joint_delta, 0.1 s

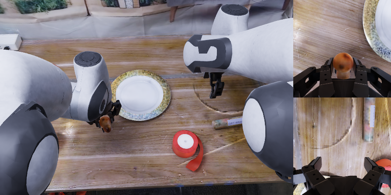R joints 6 20 -7 -116 4 136 39, 598 -261 142, 0 0 -100, -100 -5 0, 85. L joints -16 18 2 -132 -1 150 -79, 515 121 75, 1 0 -100, 34 -94 0, 38. Camera 33 0 899, 57 -4 -82, -6 -100 0

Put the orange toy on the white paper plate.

L501583486647502432555462
